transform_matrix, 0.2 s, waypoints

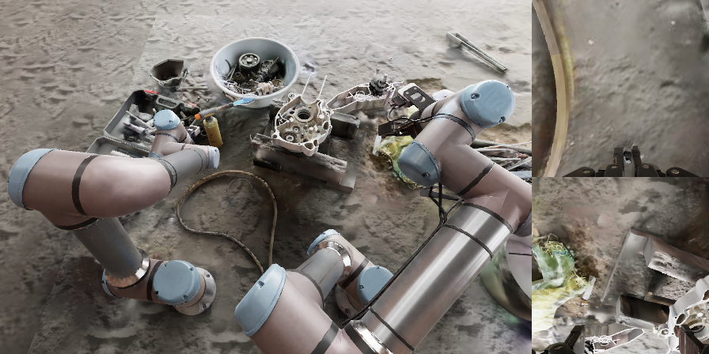R 373 -325 419, 49 2 -87, -3 100 1, 88. L 502 342 35, 9 -9 -99, 71 71 0, 9. Camera -112 14 1028, 49 3 -87, 3 -100 -1
right matrix: -0.873 -0.027 0.487 0.373 -0.018 1.000 0.024 -0.325 -0.487 0.013 -0.873 0.419; gripper: 0.088
left matrix: -0.700 0.708 0.095 0.502 0.702 0.706 -0.095 0.342 -0.134 0.000 -0.991 0.035; gripper: 0.009

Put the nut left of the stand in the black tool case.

left matrix: -0.683 0.725 0.093 0.503 0.718 0.689 -0.097 0.347 -0.134 0.001 -0.991 0.037; gripper: 0.000
